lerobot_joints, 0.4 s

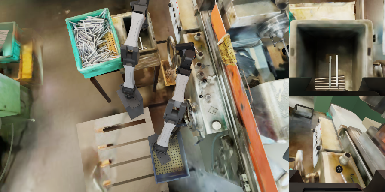R joints -135 128 108 3 -3 -25, 470 245 166, 63 71 -31, 76 -51 39, 45. L joints -132 112 119 -78 -9 -23, 257 512 190, 10 34 -93, 96 -30 0, 25. Camera -75 -144 1292, 12 22 -97, 88 -48 0
{"right_j1.pos": -135.4, "right_j2.pos": 128.0, "right_j3.pos": 107.7, "right_j4.pos": 2.5, "right_j5.pos": -3.4, "right_j6.pos": -25.5, "right_grip.pos": 60, "left_j1.pos": -131.6, "left_j2.pos": 111.9, "left_j3.pos": 119.0, "left_j4.pos": -77.9, "left_j5.pos": -8.5, "left_j6.pos": -22.9, "left_grip.pos": 34}

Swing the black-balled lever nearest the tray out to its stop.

{"right_j1.pos": -135.4, "right_j2.pos": 127.4, "right_j3.pos": 107.6, "right_j4.pos": 1.4, "right_j5.pos": -3.9, "right_j6.pos": -25.3, "right_grip.pos": 59, "left_j1.pos": -131.6, "left_j2.pos": 111.9, "left_j3.pos": 119.0, "left_j4.pos": -77.9, "left_j5.pos": -8.5, "left_j6.pos": -22.9, "left_grip.pos": 34}
